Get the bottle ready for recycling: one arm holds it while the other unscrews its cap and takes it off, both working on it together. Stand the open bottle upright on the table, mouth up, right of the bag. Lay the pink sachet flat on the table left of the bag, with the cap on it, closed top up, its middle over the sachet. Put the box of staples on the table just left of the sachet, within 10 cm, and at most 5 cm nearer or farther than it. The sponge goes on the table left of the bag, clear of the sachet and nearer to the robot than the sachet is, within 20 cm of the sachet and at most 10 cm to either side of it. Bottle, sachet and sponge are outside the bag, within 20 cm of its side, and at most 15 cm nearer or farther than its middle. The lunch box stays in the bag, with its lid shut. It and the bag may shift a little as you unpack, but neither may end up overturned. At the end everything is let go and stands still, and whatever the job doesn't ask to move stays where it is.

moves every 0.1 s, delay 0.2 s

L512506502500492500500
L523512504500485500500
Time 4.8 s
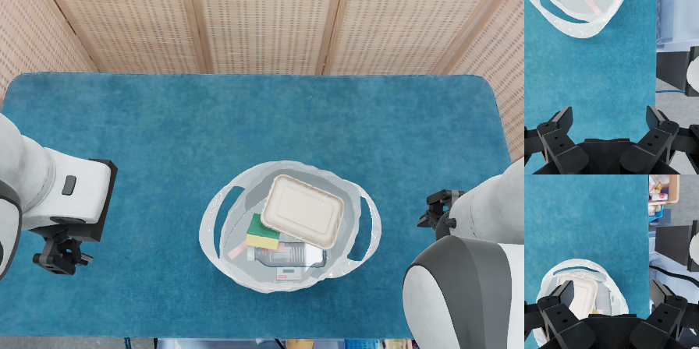C568 R561636272501600500491500400085e553551154 L436634282499600499493499400085e429550164

L534518505500478500500
L539523506500475500500
L540526506500474500500
L539526507500473500500
L538526507500473500500
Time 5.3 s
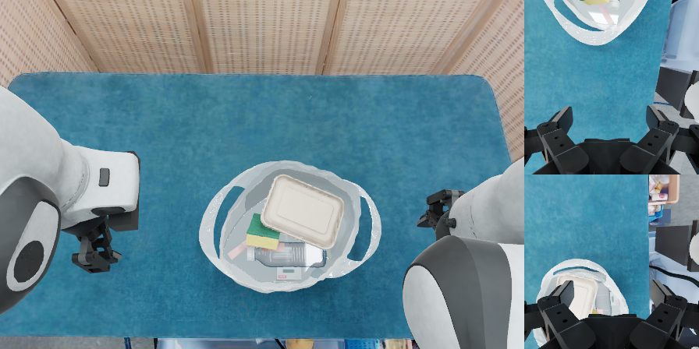C568 R561636272501600500491500400085e553551154 L447638283499600499516500401085e432549166

L538526507500473500500
L537526507499472500500
L537525507499472500500
L537525508499472500500
L538523509500472500500
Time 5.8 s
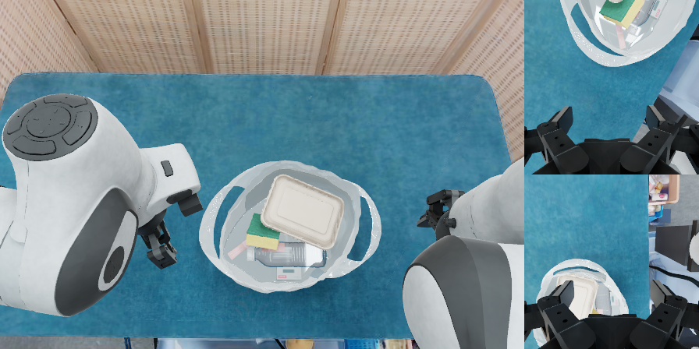C568 R561636272501600500491500400085e553551154 L463647284499600499550500413085e436546174

L539523510500472499500
L539522510500473499500
L539523510499473499500
L540523511499472499500
L541523511499472499500
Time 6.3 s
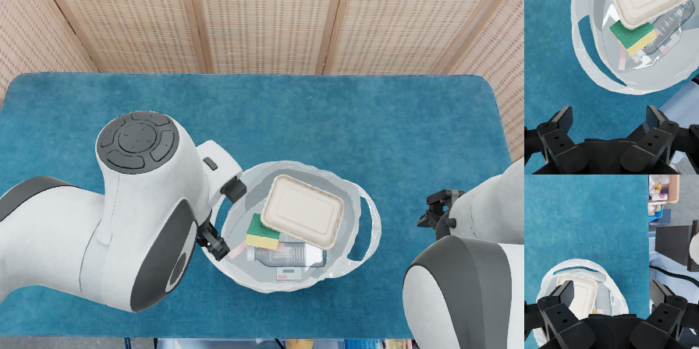C568 R561636272501600500491500400085e553551154 L477654286498600500576501435085e440545182

L542523511499472498500
L539522510499474498500
L535520509499477499500
L529518509499480499500
L519513508499487500500
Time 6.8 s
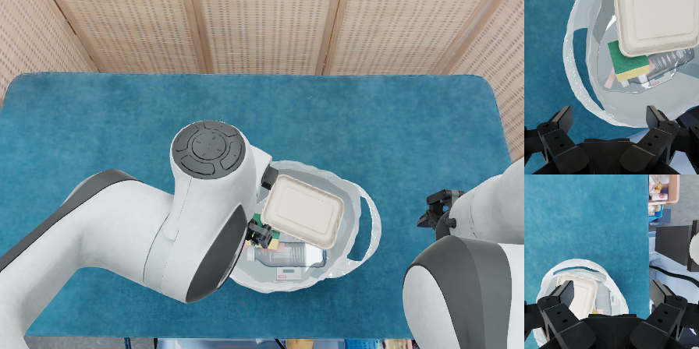C568 R561636272501600500491500400085e553551154 L489661288499600500591500459085e443543191

L515511508499489500500
L513509507500490500500
L512509507500491500500
L512509506500492500500
L511509505500493500500
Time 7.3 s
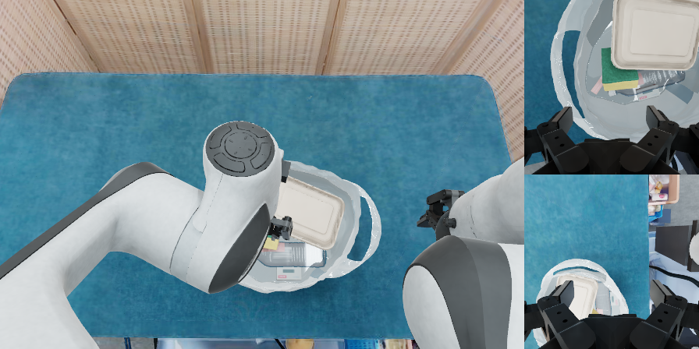C568 R561636272501600500491500400085e553551154 L495664289500600499596500473085e444543198

L511508505500493500500
L510508505500493501500
L509507505500494501500
L507506505500496500500
L504505504
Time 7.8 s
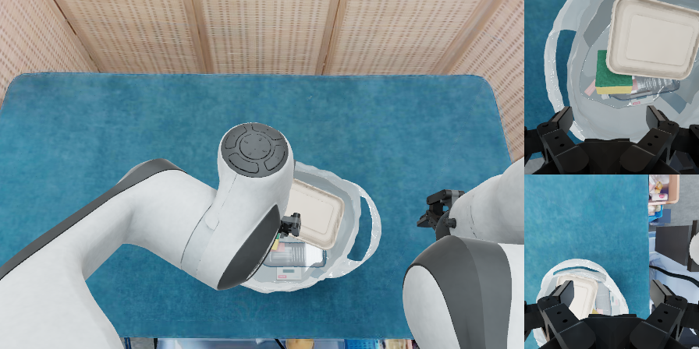C568 R561636272501600500491500400085e553551154 L499666290500600499598500481085e444543202

L502504504
L501504503
L502503503
L502503502
L501502502
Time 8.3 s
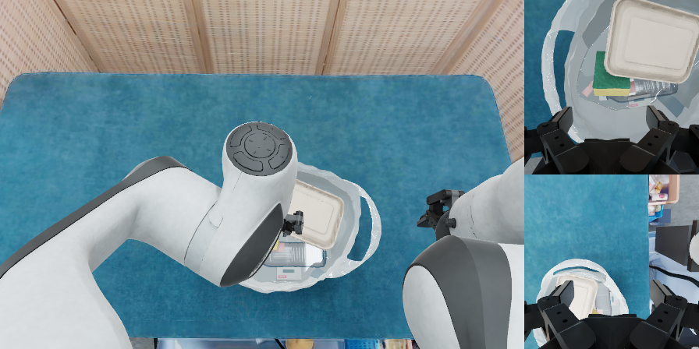C568 R561636272501600500491500400085e553551154 L500666290500600499598500483085e444543204

hold
hold
hold
hold
hold
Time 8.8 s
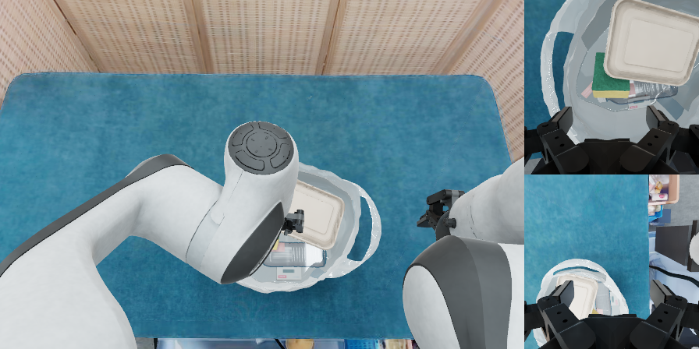C568 R561636272501600500491500400085e553551154 L500667291500600499599499483085e444543206

hold
L500514499
L500527499
L500540498500501500500
L500549497
L500552497
L501552497
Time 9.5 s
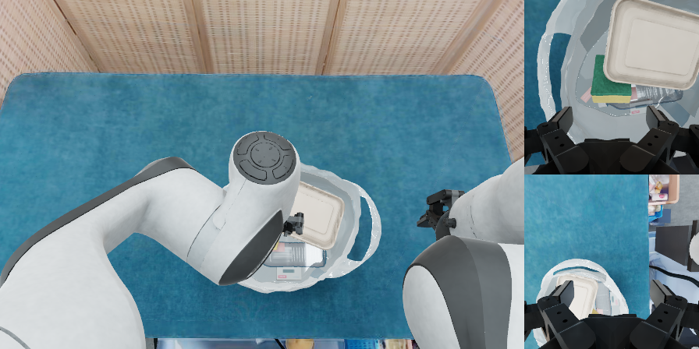C568 R561636272501600500491500400085e553551154 L500676291499600501598501482085e443545214

L501546498
L500541498
L499533499
L499528499
L500518499499500500460
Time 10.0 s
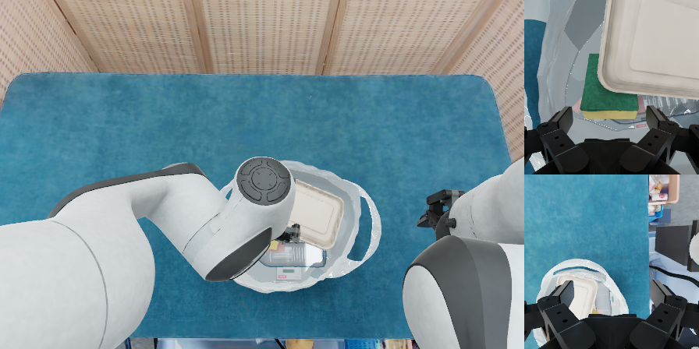C568 R561636272501600500491500400085e553551154 L500691291500600500598500482085e441548229

L501510500499500501460
L500504501500500501460
L500501502500500501460
L498501501500500501460
L497501500500500501460
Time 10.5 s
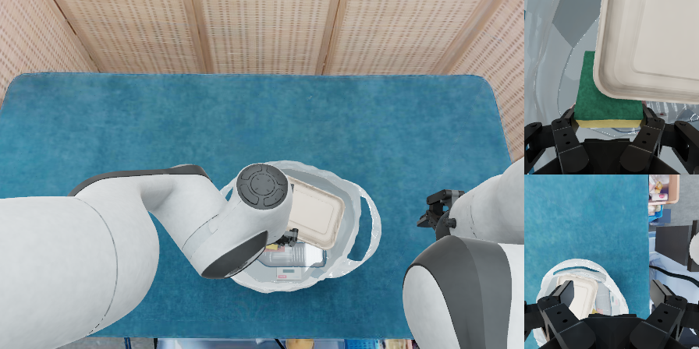C568 R561636272501600500491500400085e553551154 L501694291501600499598499482057e441550233

L496491490500500501460
L494480480500500501460
L493469471
L488460465
L483453465502502503490
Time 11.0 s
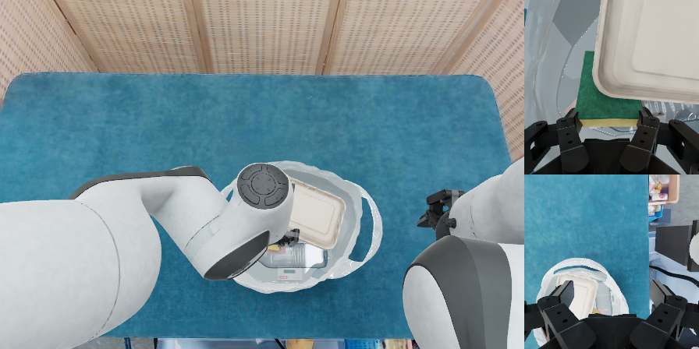C568 R561636272501600500491500400085e553551154 L502692288503600497599497483057e442549228

L479449468502502504490
L479461477503502504490
L481459482503501504490
L484458484502501503490
L487463487
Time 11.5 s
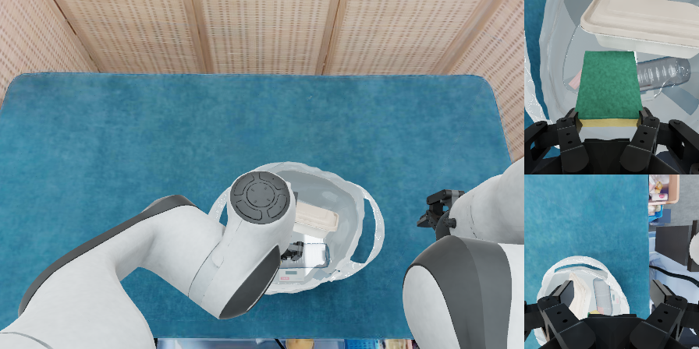C568 R561636272501600500491500400085e553551154 L501676279502600498599498483057e445544203

L484460490501502501490
L481458492501503500490
L472466495504508497490
L465474498507512494490
R487506502500500500460 L455486499510515493490
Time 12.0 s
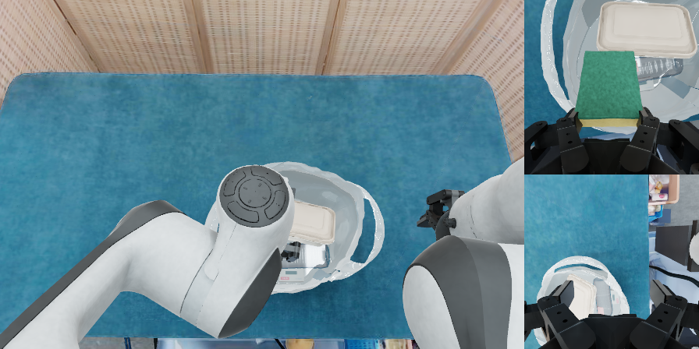C568 R561636272501600500491500400085e553551154 L497664279501600501598499481057e443544188

R474512504499499499460 L449495499511517492490
R462517506499499499460 L447500501513518491490
R454523506498499499469 L447501501513518490490
R452526506498499500478 L448501502514518490490
R453527506498500500488 L449501502514518490490
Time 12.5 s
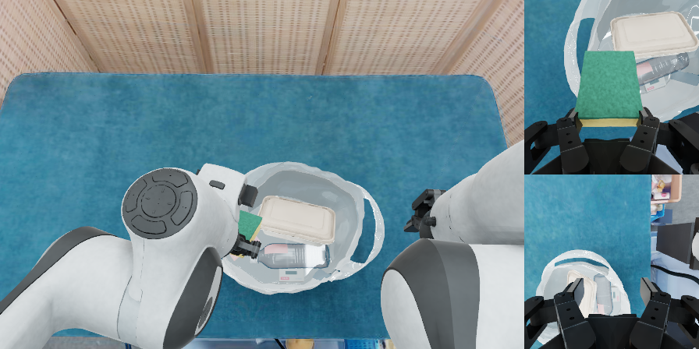C568 R554638274503600501494501400055e553550156 L481661282513599510592492462057e437545177

R454527506 L451501502514518490490
R454526506498500500500 L453500502514518490490
R454526506 L455501502514518490490
R454526506497500500500 L457501502514518490490e477505489
R454525507497500500500 L460505502514518490490e477503495
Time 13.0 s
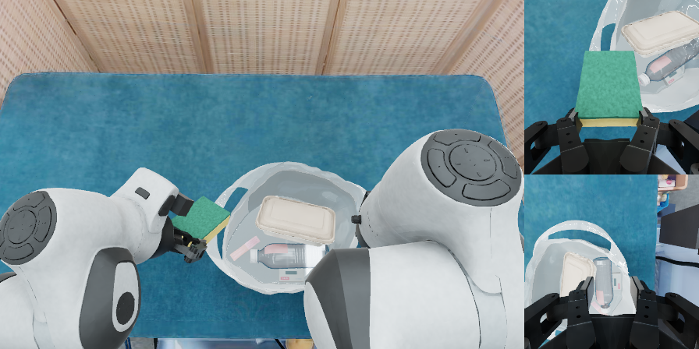C568 R536646276504600500496500400042e552547164 L461662287530593521579488440057e427546174

R453524508497500500500 L463508502514518490490
R452523509497500500500 L468513501514518491490
R451523510497500501500 L472518501513517491490
R450523510496500501500 L477525501512515492490
R450523510496501501500 L479531502510513494490
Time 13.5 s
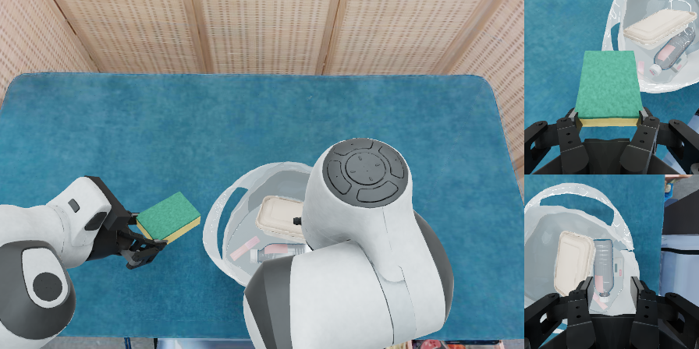C568 R522653278506600500499500400042e551544173 L447664288545586526564489424057e419546177

R450524510496501500500 L482536503509512495490
R450524510496501500500 L484540504509512496490
R451525510497500500500 L486544504509512496490e511491574
R452525510497500499500 L487547504508512496490e526492585
R456524510497499499500 L489546504507512496490
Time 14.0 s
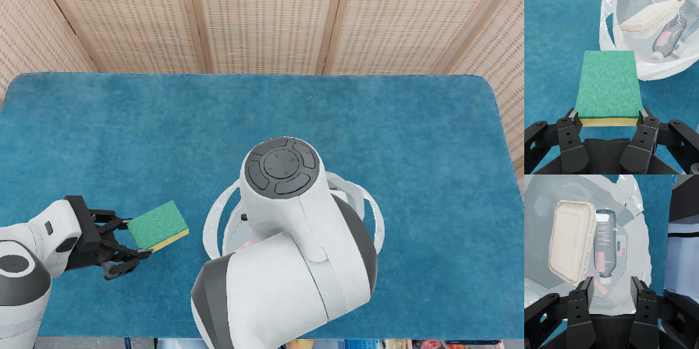C568 R504660281506600497500498400042e547543187 L440678287558577528551493414057e415545194

R460521510497499498500 L490542505507511497490
R466519510 L491537507506509498490
R476514508 L494526507505507499490
R485510506 L496521506504506499490
R492507505 L498517506505505498490
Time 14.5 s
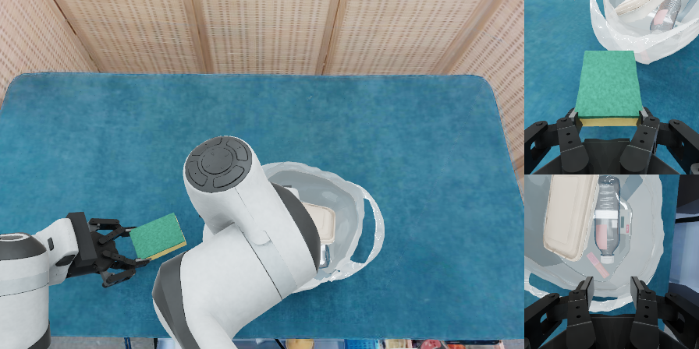C568 R493666283507600496502496400042e545543198 L437690287563573526542496409057e423544215

R495505504 L500514506505504497490
R497504503 L500513505505503497490
R497503501 L499512504505503497490
R497503500 L499510504505502497490
R498502500 L499510504505502497490
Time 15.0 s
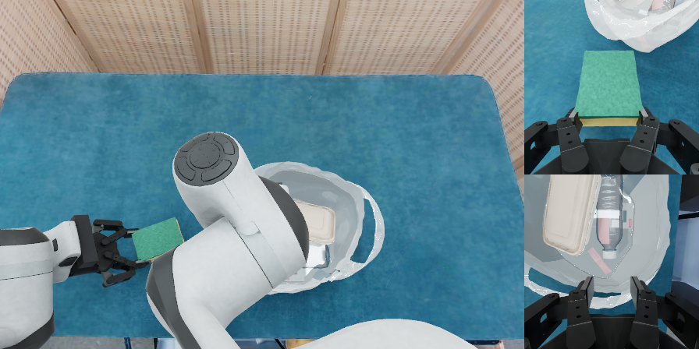C568 R491667284507600495501495400042e544544202 L436696287565572524537497407057e430547228

L500509505505502497490
L501506505504501497490
L502504505504501497490
L504501505504500497490
L505499505504500497490
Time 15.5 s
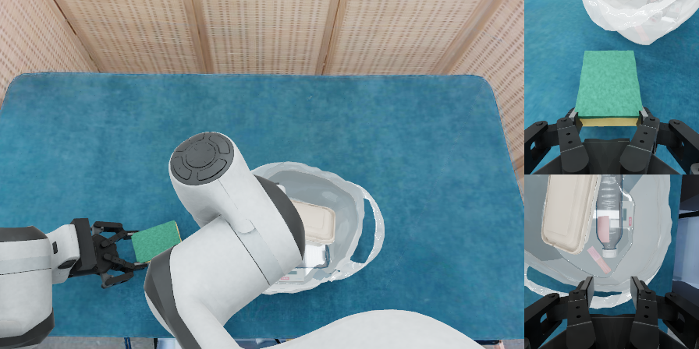C568 R490668284508600495501495400042e544544203 L434699287566572523535498406057e434550234

L505498505504500497490
L506498505504500497490
L504499504503500498490
L503500503
hold
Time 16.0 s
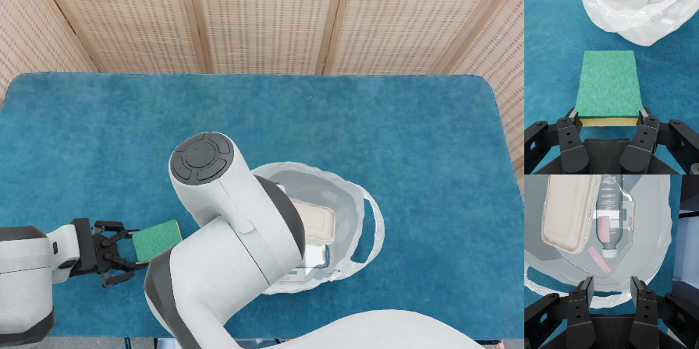C568 R490668284508600495501495400042e544544203 L435699288567570525535500406057e434551235

hold
hold
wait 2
R504512500 L500508499
R506525501 L500516499
R508537502 L499521499
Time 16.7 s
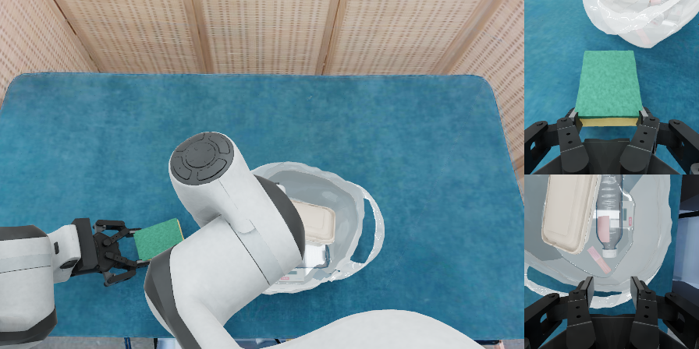C568 R490668284508600495501495400042e544544204 L436699288568569525535501406057e435552237

R508547501 L499523499
R507551500 L498522499
R506552499 L498520500
R504551498 L498514500
R504549497 L498508501
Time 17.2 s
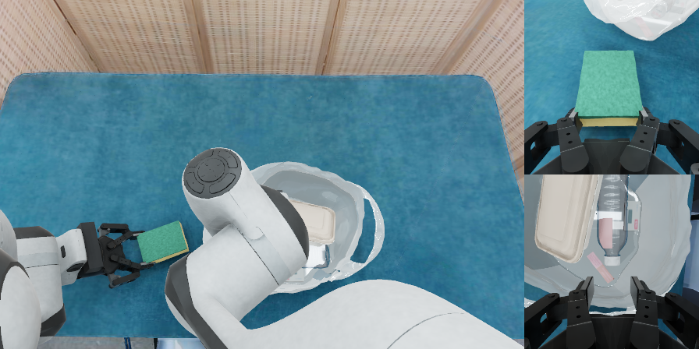C568 R493681285509600495501495400042e543546212 L436706288568569526535500406057e437556244

R503549497 L498503501500500500528
R503548497 L499501501500500500528
R501541497 L499500501500500500528
R500534496 L499500500500500500522
R498526497 L499500500500500500513
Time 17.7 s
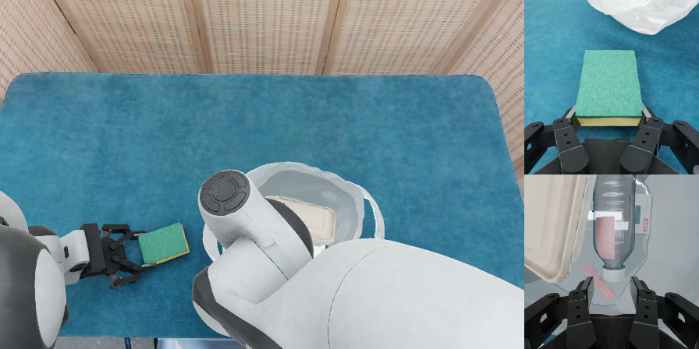C568 R495697284509600495501495400042e542550224 L436708288568569525535500406071e439558247

R498521498 L500500500500500500506
R498514499 L494487497
R498510500 L489474495
R498506500500500501460 L486462495
R497504501500500501460 L486452496
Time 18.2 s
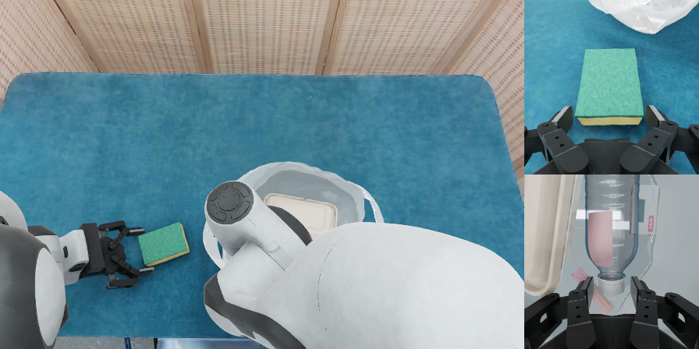C568 R495704283508600495501494400042e541553230 L434707288568569525534500406084e437556244

R497504501500500501461 L494450499497497507500
R497504501500500501470 L502451501494495513500
R498503500500500501472 L512453505492494518500
R498503500500500501472 L519452507492493519500
R497496498500500501472 L521454509492492519500
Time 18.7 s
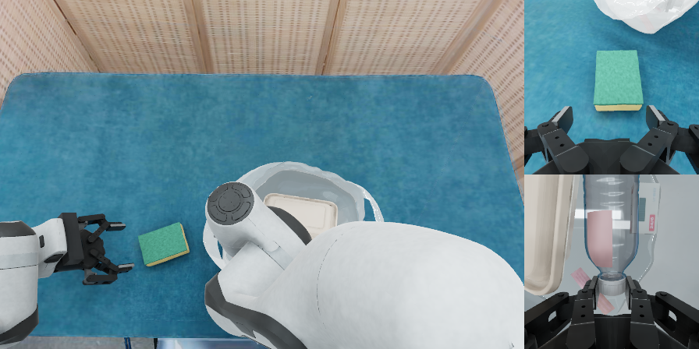C568 R495704283508600495501495400029e541554230 L428695289558579520535498406084e429548227

R496488495 L519455511493491520500
R496477493 L516458512494491522500
R496466491 L512460512494491523500
R500454490 L509461513493491524500
R506445489 L507462514493491524500
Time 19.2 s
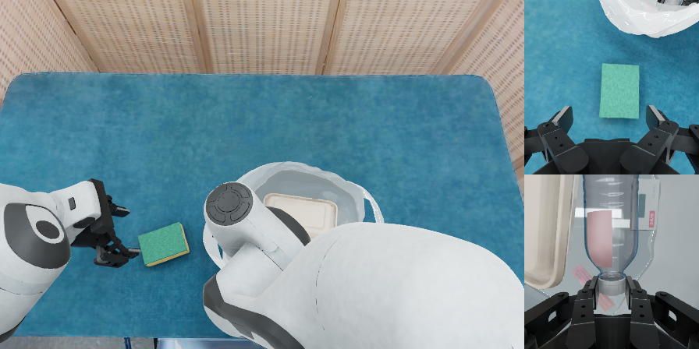C568 R492701283506600495501495400029e541552226 L435681294530595508541495409084e422543204

R511438489 L507462514492491524500
R514434488 L506462515492491524500
R515434488 L503471512495493517500
R515439487 L500480509498495510500
R514447487 L496489505500496505500
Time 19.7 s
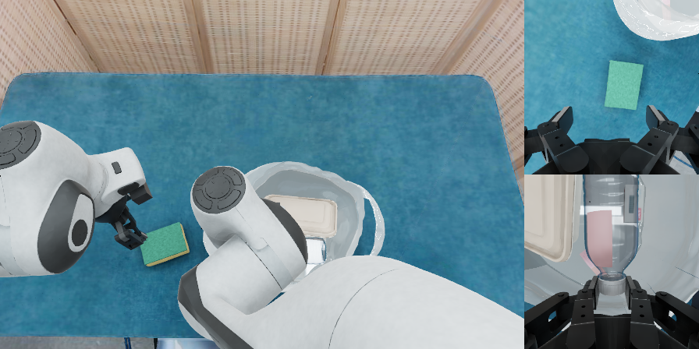C568 R491682283506600496500496400029e543547213 L439670298503600499548498412084e427542199

R513463487 L494495502501497503500
R511470488 L495496502501498503500
R509475488 L497496502501498503500
R508476488 L499496502
R507477489 L500496502
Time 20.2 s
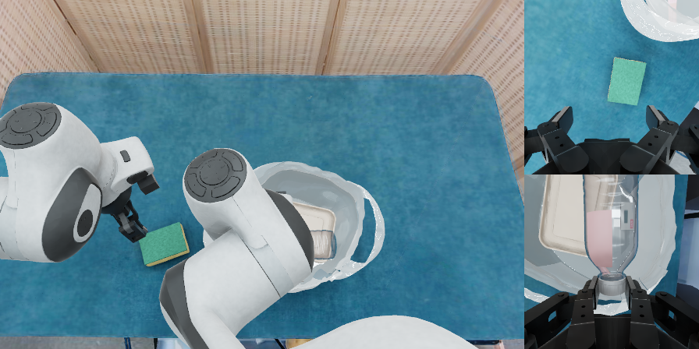C568 R493671283507600497501497400029e544544202 L437669298500600498550499414084e428542199

R506478490 L501496501
R506479490 L501497500
R506481490 L501498499
R506481490
R506482491
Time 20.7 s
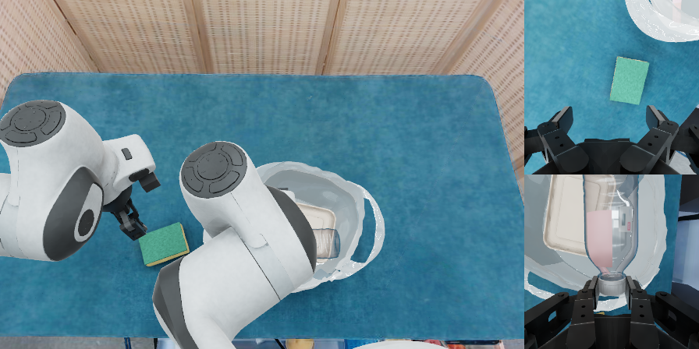C568 R493665283507600497501497400029e545543198 L437668299499600499551500414084e428542199

R506484491
R506487491
R506489491
R505491490497499500490
R505492490497499500490
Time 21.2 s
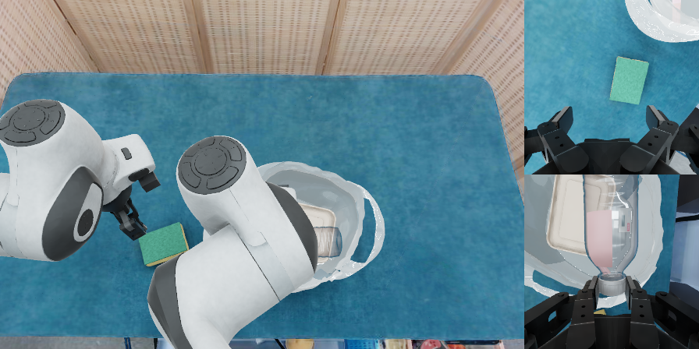C568 R493663283507600498501497400029e545543195 L437667299499600499551500414084e428542199

R505492492
R504494495
R502497497
R501501498
R500503498
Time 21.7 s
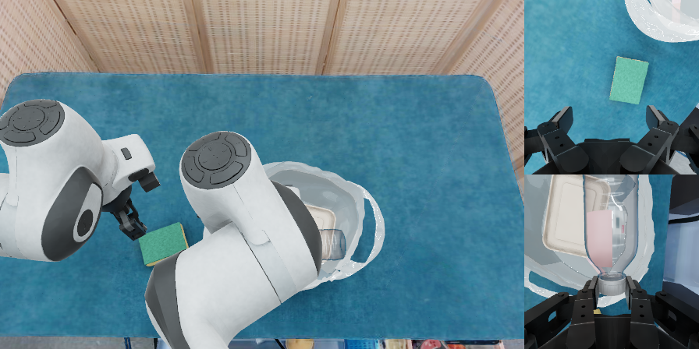C568 R495660281507600495501495400029e546543193 L437668299499600499551500414084e428542198

R501504499
R501503499
R501503500
R500502500
hold
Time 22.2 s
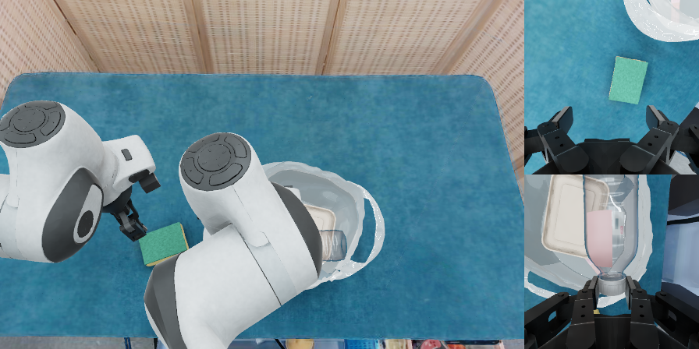C568 R495661280507600495502495400029e546543192 L437668298499600499551500414084e428542198

R499501501
R499501502
R499501502
R510495506502502505490
R522490510503503509490
R535485513504504513490
R543480514505504514490
R545478513506504515490
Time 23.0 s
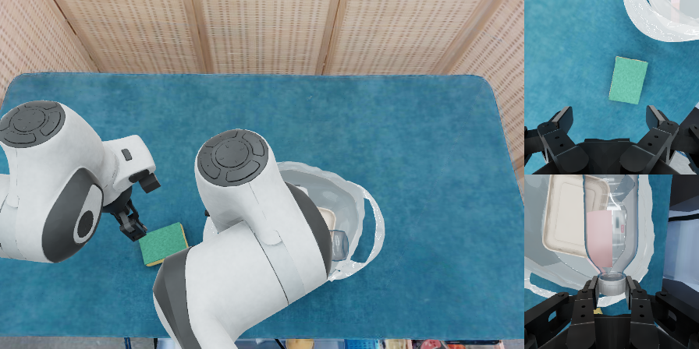C568 R498660282500600495499495400029e547543190 L437668298499600499551500414084e428542198

R543478511506504515490
R541479510506504515490
R540480510506503515490
R540481510506503515490 L512500499500500500460
R539482510506503515490 L524500498500500500460
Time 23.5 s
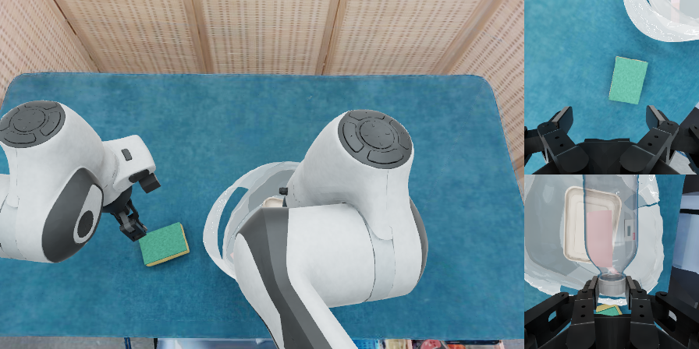C568 R516652289479598502493500400029e552543181 L438668298499600499551500414083e428542198

R539484510505504515490 L537500496500500501460
R538486510505504515490 L545500495500500501461
R538488510505504516490 L548500494499500501469
R538489510504503517490 L548501494499499501478
R537491510504504519490 L547501494498499500486
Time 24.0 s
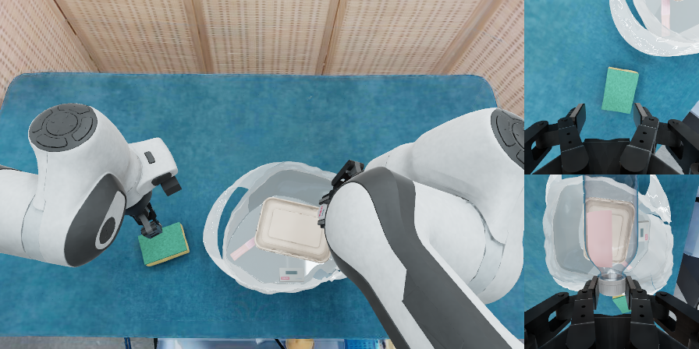C568 R532646294461591511486506401029e557543177 L451667297497600500550501413043e429542198

R537492509505504522490 L547501495498498500495
R536494511505504524490 L548501497497498500500
R537497512505504525490 L549501498497498501500
R538500514505504525490 L550502498496499501500
R539501518505504524490 L551503498495499501500
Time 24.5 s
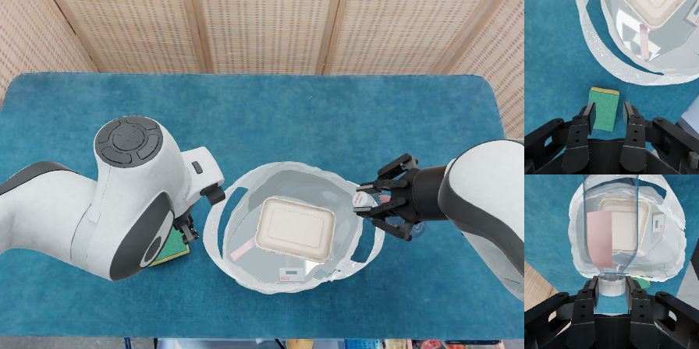C568 R545643297440577521477509403029e562543179 L466667294496600501550503413033e432542199

R540502521505504524490 L551504498495499501500
R541504523504504524490 L551504498495498501500
R542506523504504524490 L551504497495498501500
R543508523504504524490 L551504497495498501500
R541512523505504523490 L537504499495498501500
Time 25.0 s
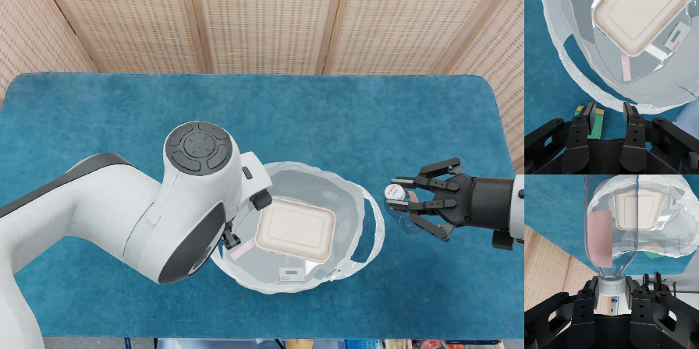C568 R559642301421552534466508406029e566543191 L483667291494600501550504413033e435542203

R540516522505504523490 L524504500495498501500
R536523519504503521490 L511504502495499500500
R532528516503502518490 L505504503496499500500
R525537512502501515490 L504503502496499500500
R518542509502500513490 L504503502496499500500
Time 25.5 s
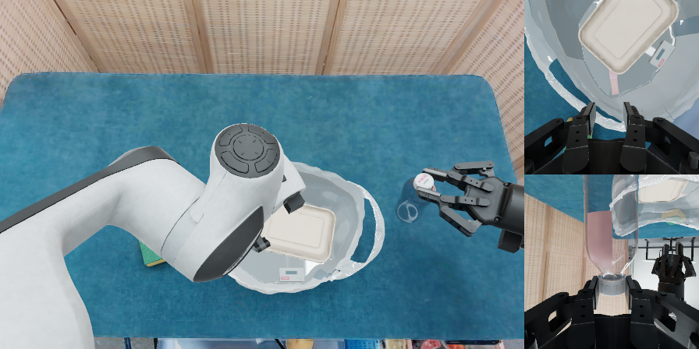C568 R572645306414523545455505411029e569547213 L491667291493600500550503413033e438543206

R511534506501498509490 L504502502496499500500
R507533505501498507490 L503502502
R505528504501498506490 L501502502
R504524504501498506490
R504521502501498506490
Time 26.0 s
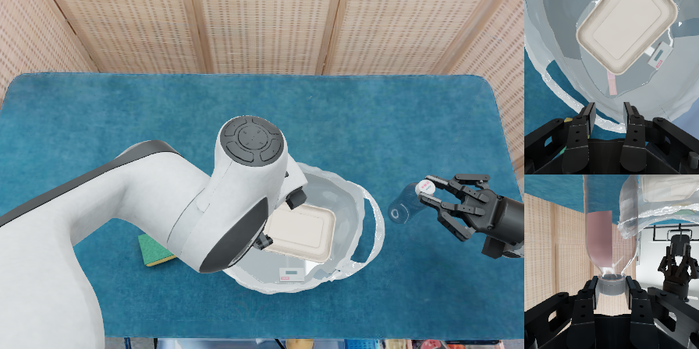C568 R576658307413511548452502412029e574556232 L492668291493600496551500414033e439543209

R504519502500498505490
R504516502500497503490 L500498498
R503514503500497502490 L500498498
R502512503500497502490 L500498499
R501511503500497502490 L499498499
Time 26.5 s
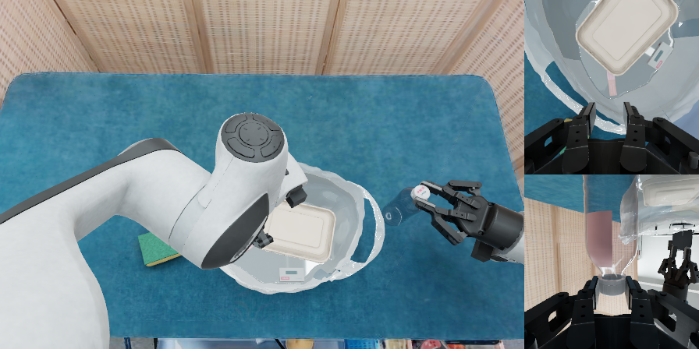C568 R577663307413508548451501413029e576561238 L493668291493600495551499414033e439543210

R501512502500497502490 L499498499
R501510502500497502490 L499498499
R502508502 L499498499
R502505502 L499498499
R502503502
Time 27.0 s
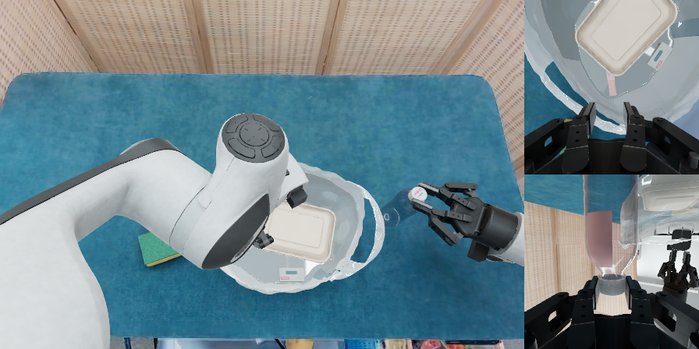C568 R577666307413508548452501412029e577563241 L493668291493600495551499414033e439543209

R501502502
R501502501
R501503501
R501503500 L499502499
R501502500 L499502499
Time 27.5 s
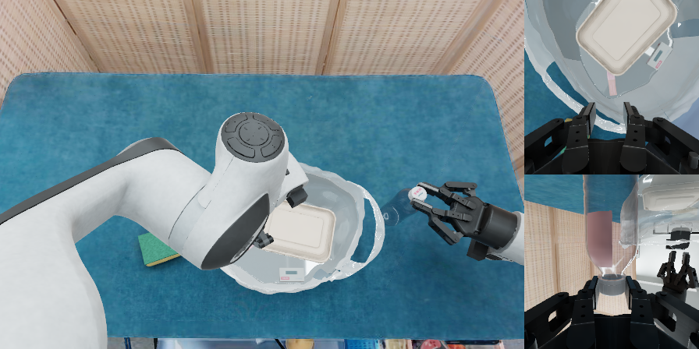C568 R577667308412507547453500412029e577565242 L493667291493600496551500414033e439543209

hold
hold
hold
R499498499
R499499499
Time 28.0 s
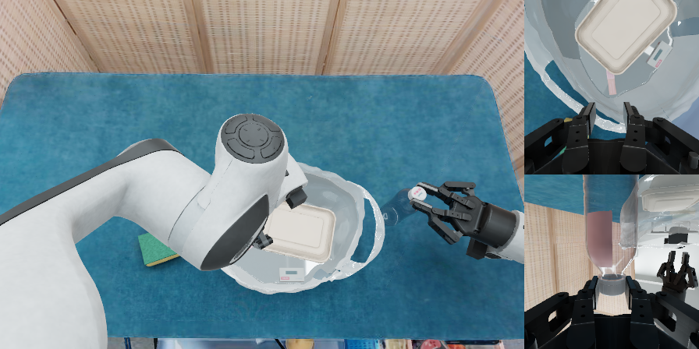C568 R578668308411506546454500411029e578566244 L492668291493600495551499414033e439543209

R499499499
R499499499500500500540 L499513499501498500500
R499499499500500500540 L498526498501497500500
R499499499500500500540 L497538497501496500500
R499499499500500500540 L497546498501495500500
R499499499500500500540 L498550500501495500500
R499499499500500500531 L499551502501495501500
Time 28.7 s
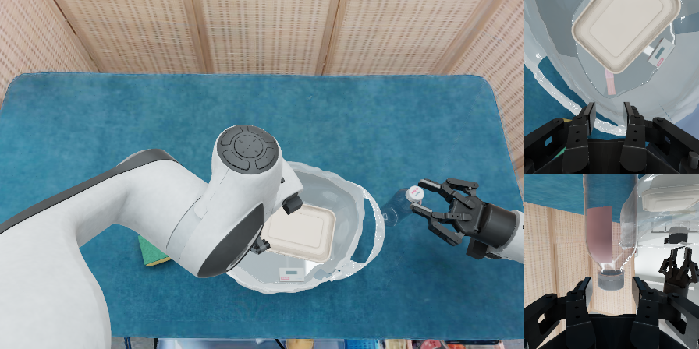C568 R578668308411506546454500411058e578566244 L491676289494600495553499415033e441544212

R498508499499500498522 L500551504501497501500
R497518500498500496514 L502551506
R497527500497500494505 L502551507
R496535500496500493500 L502550507
R497531500497500494500 L502539507
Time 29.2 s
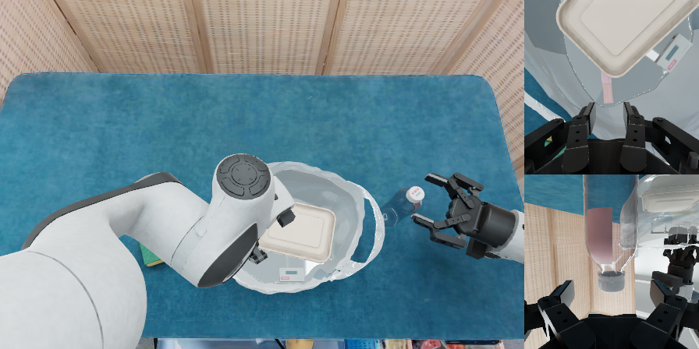C568 R577670308412509546454500411085e578566244 L490692288494600495555499416033e445547222

R497533500497500493500 L503534507
R498533501498500493500 L505529507
R498530502498500493500 L506524508
R498528503498500493500 L506521507
R499527504499501493500 L506519507
